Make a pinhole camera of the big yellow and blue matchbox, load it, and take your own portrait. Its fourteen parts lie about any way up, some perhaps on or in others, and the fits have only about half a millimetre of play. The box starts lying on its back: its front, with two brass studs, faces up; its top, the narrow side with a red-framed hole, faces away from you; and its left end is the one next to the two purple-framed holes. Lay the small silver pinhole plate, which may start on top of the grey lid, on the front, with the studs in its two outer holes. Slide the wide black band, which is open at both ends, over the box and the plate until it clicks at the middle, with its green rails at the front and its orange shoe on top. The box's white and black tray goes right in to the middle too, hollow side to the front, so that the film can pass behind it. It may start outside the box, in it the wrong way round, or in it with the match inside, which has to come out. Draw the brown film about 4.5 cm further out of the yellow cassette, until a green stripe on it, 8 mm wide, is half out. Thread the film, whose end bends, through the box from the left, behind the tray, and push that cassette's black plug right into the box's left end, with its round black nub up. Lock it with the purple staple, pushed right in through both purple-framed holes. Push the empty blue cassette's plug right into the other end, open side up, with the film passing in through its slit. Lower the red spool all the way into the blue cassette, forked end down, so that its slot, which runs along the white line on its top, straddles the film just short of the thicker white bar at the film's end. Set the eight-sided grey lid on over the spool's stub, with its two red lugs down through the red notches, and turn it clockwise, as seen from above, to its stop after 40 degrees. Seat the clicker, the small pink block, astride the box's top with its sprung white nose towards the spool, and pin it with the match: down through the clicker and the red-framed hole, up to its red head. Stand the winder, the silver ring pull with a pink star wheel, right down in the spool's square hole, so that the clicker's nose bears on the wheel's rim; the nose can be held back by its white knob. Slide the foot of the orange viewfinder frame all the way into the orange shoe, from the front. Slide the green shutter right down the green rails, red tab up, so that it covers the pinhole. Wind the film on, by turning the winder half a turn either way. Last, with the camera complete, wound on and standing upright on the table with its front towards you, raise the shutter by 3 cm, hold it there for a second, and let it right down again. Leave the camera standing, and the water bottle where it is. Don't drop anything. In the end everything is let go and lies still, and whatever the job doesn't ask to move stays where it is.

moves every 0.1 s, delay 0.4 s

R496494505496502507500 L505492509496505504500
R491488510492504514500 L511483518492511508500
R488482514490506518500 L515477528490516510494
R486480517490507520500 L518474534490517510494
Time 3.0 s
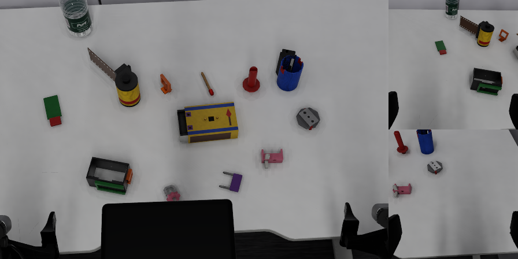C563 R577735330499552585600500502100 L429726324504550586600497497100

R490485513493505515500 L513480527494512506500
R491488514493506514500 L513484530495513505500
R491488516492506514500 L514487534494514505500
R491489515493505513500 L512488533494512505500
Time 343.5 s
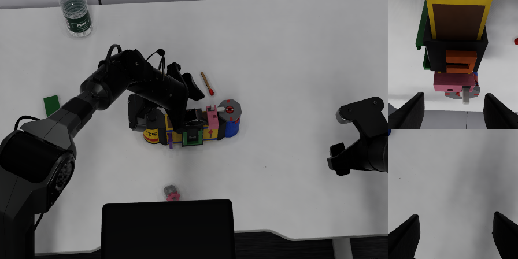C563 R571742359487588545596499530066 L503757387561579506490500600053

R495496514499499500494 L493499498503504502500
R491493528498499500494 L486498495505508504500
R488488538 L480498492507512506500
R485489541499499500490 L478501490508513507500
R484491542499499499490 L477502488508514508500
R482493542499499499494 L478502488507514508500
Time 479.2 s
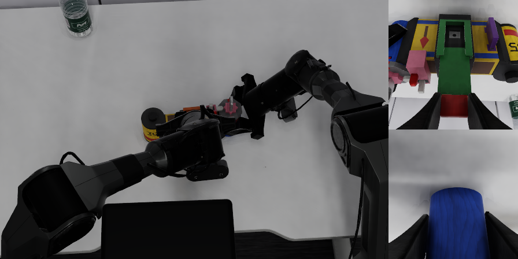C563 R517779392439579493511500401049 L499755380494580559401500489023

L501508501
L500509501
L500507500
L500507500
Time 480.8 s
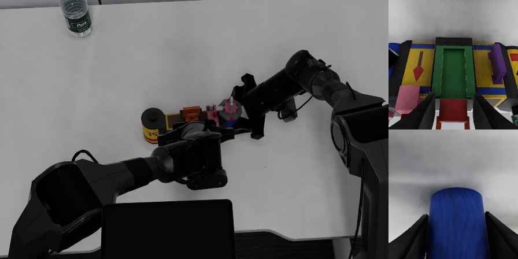C563 R517779392439579493511500401049 L499764380493580559401500489033

L501480490
L501473485
L501466483
L502473488
L501482494
L501489497
L500491498
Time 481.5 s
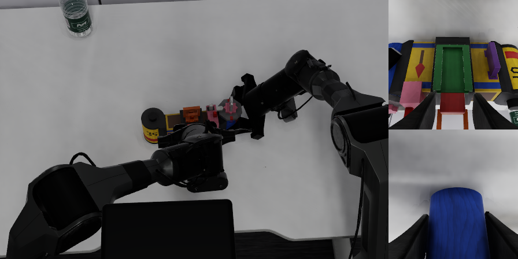C563 R517779392439579493511500401049 L499759377492580559401498489033

L501491498
L501491498
L501492499
L501495499
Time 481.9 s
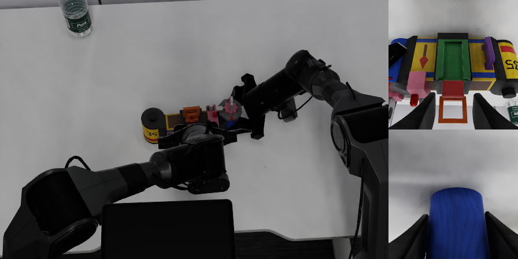C563 R517779392439579493511500401049 L499757375492580559401498489033

L500498500
hold
hold
hold
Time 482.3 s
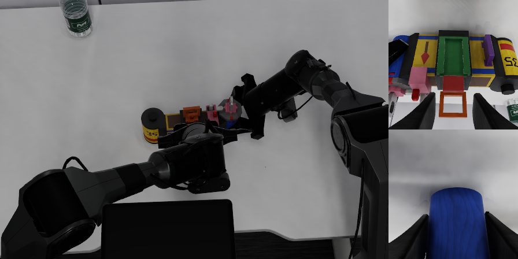C563 R517779392439579493511500401049 L500755375493580559401499489033

R500500501500500500514
R500500500500500500510
R500500500500500500506
hold
hold
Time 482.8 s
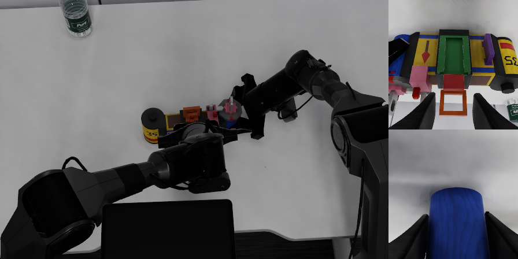C563 R517779392439579493511500401052 L500755375493580559401500489033

hold
R505492500
R511483500
R515476500
R519473502
R515482502
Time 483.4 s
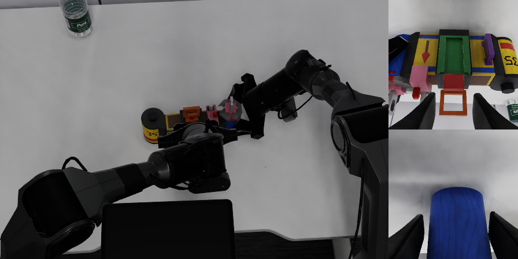C563 R517778392439579493511500401059 L500755375493580559401500489033

R509491501
R505498500
R504500500
R504500500
